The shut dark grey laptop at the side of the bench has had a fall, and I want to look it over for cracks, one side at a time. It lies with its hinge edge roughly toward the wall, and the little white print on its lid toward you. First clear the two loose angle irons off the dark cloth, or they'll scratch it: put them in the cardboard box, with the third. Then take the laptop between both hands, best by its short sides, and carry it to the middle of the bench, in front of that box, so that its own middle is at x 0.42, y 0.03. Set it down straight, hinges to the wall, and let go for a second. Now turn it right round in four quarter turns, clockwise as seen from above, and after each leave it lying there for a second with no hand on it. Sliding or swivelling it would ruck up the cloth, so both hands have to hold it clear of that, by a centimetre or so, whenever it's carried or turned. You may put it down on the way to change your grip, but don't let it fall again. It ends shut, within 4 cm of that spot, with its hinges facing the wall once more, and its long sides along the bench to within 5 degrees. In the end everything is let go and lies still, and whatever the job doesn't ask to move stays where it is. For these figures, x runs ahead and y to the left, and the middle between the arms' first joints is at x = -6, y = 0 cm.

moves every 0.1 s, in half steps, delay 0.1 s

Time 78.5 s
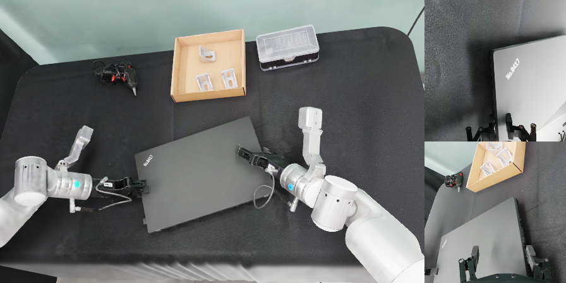C561 R477704344444545570571569512070e554647235 L411710327561578511577438515017e332640254

R482488473502536504500 L502484580502538496490
R478488480502528504500 L507484566502528494490
R475486484502518506500 L506480554502522496490
R477498492502508506500 L508496531502512498490e532442558
R480512495e483520491 L511508517
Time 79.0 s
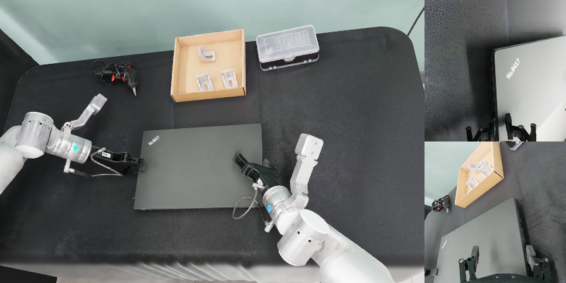C561 R476704339465545582571570492070e552652228 L409710342563577495577437495016e345632275

R484516499 L514516503500502496504
R486512501 L514514501
R490504503 L514508501500500496490
R492500501 L514504499e505484510
R498496500 L508500501502500496514e503480512
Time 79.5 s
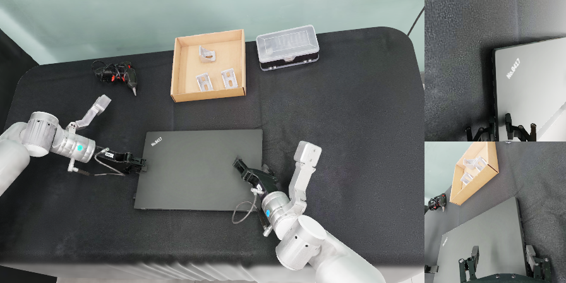C561 R476710338465545582571570492070e550654227 L408715343562578494578437494016e348630278

R504498500 L500494502502502496512
R510496499 L494492502500500496509
R516496499 L484498501
R524486496 L476488500
R528478494 L468476498e480468499
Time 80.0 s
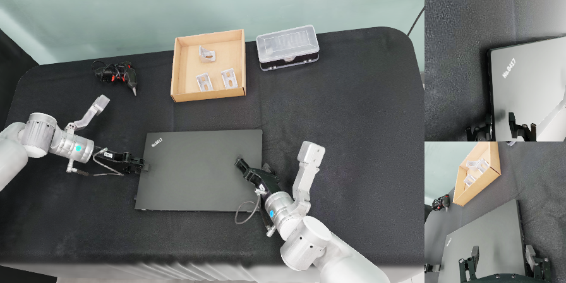C561 R477708338463543582570571494070e551653227 L407714343564576494576435493027e347627279

R522486496490490497500 L478480502512490499500e450468478
R516500497478480496500 L484490503522480498500
R520500505476478496488 L488494495524476496511
R523502506476478496488 L494490494524476496511
R521506507476478498484 L500494494524476494516
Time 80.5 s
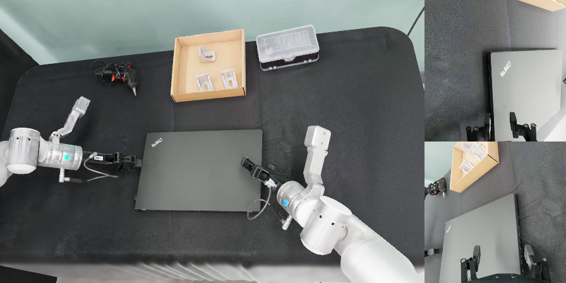C561 R480707336452556568571570493063e556647229 L405709344566574515575434494033e335623271

R519506507476478498490 L504498494524476494510
R515510507476478498486 L503504492522476496514
R508512505476478498491 L506502494522478494509
R506514506476478498486 L506504494524478494514
R506514506476478498491 L505504492524476496509
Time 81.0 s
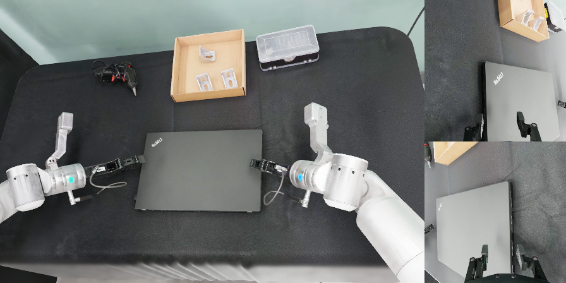C561 R482709335440569541573568493042e555644239 L407707345563563546573432494054e326624259

R506514506476480498487 L505506490522476496513
R504514504476480498491 L505504490522478494509
R500510506474478498495 L503510488522478494506
R497506510474476498500 L501514486522476496500
R497500512488488499500 L503516486512488497500
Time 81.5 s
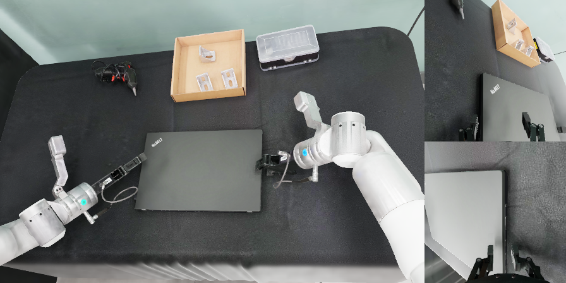C561 R482713334436576510576565493027e547643253 L407706346552546572571430493069e325628254

R501500510e495484520 L505514486
R506506500e506486506 L496506498
R508504499 L496504498
R506502500 L496504498
R506504500 L496504498
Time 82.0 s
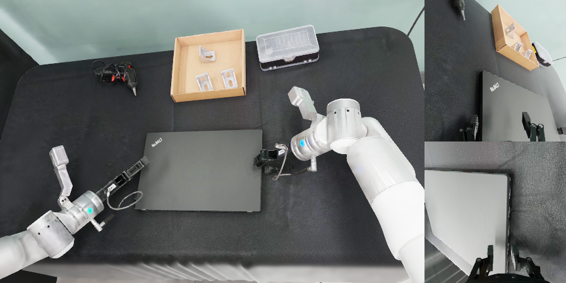C561 R481712336435576506576565494027e544641259 L409707344551543575570429493069e325631254

R504504500 L496504498
L496504500
hold
hold
hold
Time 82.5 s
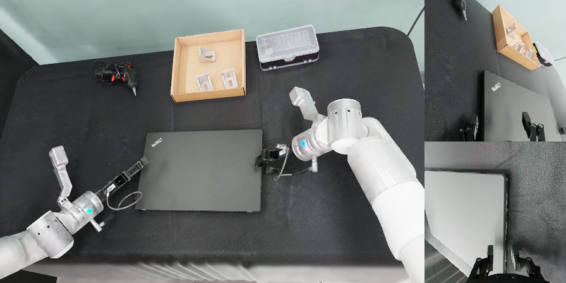C561 R482713335436576506576564493027e544641259 L408708344551543575570429493069e326631254

hold
R490508501 L512508497
R480516503 L522518496500498500500
R478514502 L524518496
R482510499e495484516 L518512497
R488506501e501476518 L512506499
R494504500 L512504497
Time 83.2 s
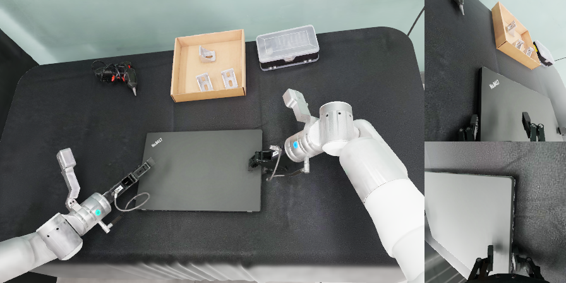C561 R478715336435576506576565493027e543641261 L411710344550543575570429494069e328633255

R492500501 L514502495
R490498501 L516500493
R490498501500498500482e499484512 L516498495
R488496503500498500482e499480514 L518496495
R486488503500498502488 L518494497
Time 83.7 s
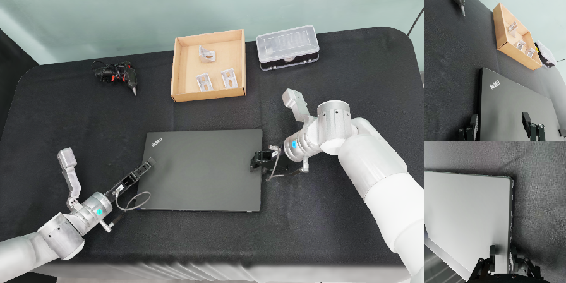C561 R479716336437578506577563493019e543637262 L412710344548543576571430495069e328633255

R484482505500500504493 L516490497
R484472507500500506493 L516480499
R484464507502500506493e507476510 L516470499
R484454507e513468509 L516456501
R486446507 L518446503
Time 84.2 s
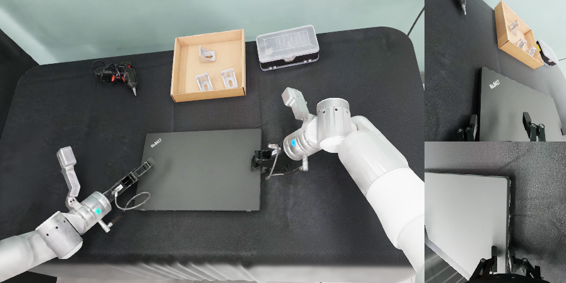C561 R479713336438578505578562492016e544634264 L411709343548546575572431496070e327632255

R484460507 L518454505504504496500
R484476507 L519470507504504496500
R484484503 L518478505
R484484503 L518478505504502496500
R484484503 L518478505504502496500
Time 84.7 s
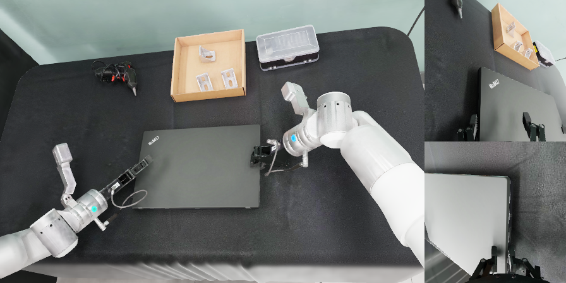C561 R479709336438578506578562493016e546631264 L411705343548546574572431496070e326630255

R484484505 L518478505504502496500
R484488503 L516482503504502496500
R484488503 L516482503504502496500
R484488503 L518482503504502496500
R486488503 L518484501
R486490501 L518486499
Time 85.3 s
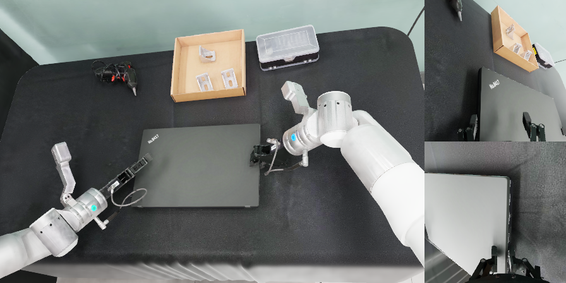C561 R479709337438578506578563493016e546631263 L411704344548545575572430496070e326630255

R486490501 L518488499
R486490501 L518488499
R486490501 L518488499
R486490501 L518488499
R486490501 L518488499
R486490501 L518488499
R486490501 L518488499
R486490501 L518488499
R486490501 L518488499
R487490487500506504490 L520488503502512498500
R488490473500514504490 L525488506502520498500
R488492449500526504504 L531486514504532496500
R487494435500534504500 L537486515502540496500
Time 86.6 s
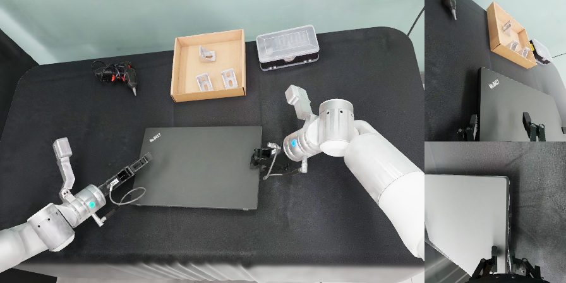C561 R479708334439578512577563486016e551631259 L412704345554546571571431491070e326629256

R484494425498534504500 L545486517502542496500
R482492425498534504500 L549486514502542496500
R479490427500534504500e532506423 L553488512502542496500
R477490430500536504500e525510428 L557488510500542494500
R473492434500536504500 L559488508500542494500
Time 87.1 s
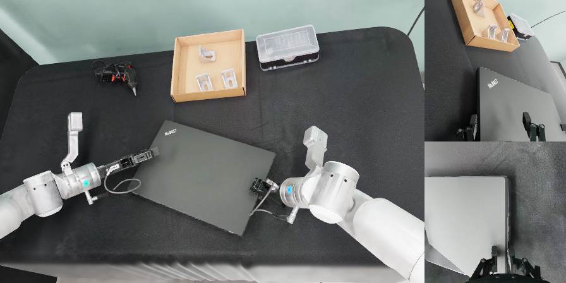C561 R478709318446578532568562461016e562629241 L418704350574546549564431467070e331628264

R471492436500534504500 L562490503500542496500
R472490450502526504500 L556490498500534496500
R475490462502518504500 L550492494498528494500
R481502483504508504500e495526480 L537506491498516494500
R488514499e491532485 L529518490498508496500
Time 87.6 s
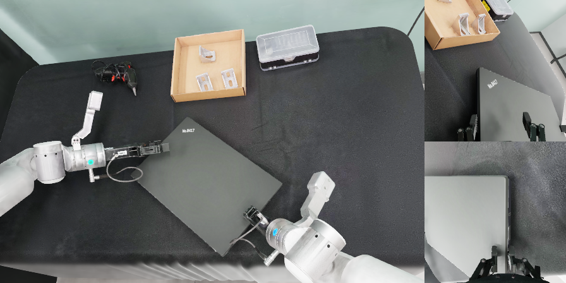C561 R474709305456578544555563445016e564630232 L426704353585545528553431451070e342629274

R490518507 L519524485498504496500
R490514507 L517522485498504496500e516524499
R493506509 L515516487498504494500
R494502506 L515510489496504494500
R498498502504500502514e497512484 L510506493498504496500
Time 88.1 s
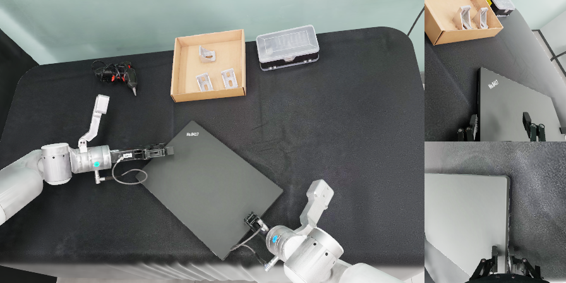C561 R473715304455578544554563444015e563635229 L426709353585545527552431450070e346633275

R504496498504500502512e499510480 L506504498
R508496493502500500508 L498502502
R511498487 L491498509
R515476483510486499500 L482478521490486501500
R520458476520474501500 L474460532480472503500
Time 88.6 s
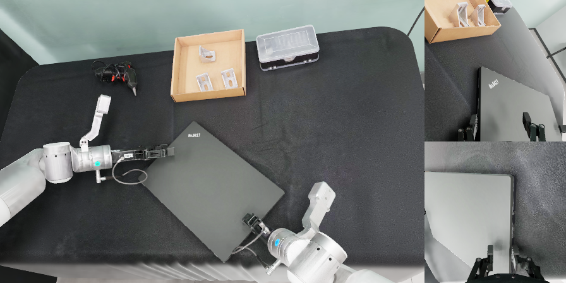C561 R473712302453575546554566448028e564634226 L427709353586544525551429452070e347633275

R518460505522472498509 L480456505478468504490
R507468536520472497509 L488472469478470504490
R505478540514484497506e496510502 L491488465486482503493
R501492546512486499508e489526509 L493506458486484503491
R494506555514480499507 L496516446482476505492
